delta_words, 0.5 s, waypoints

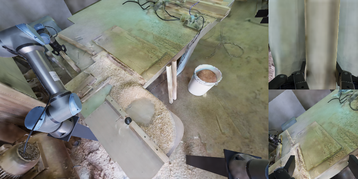R 429 253 424, -57 34 75, 78 50 37, 87. L -848 725 902, 0 100 0, 71 0 70, 47. Camera 716, -10 86 50, 99 11 0

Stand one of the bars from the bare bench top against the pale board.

R right 0 open 1 L right 1 up 18 near 1 tipaway 0 close 27
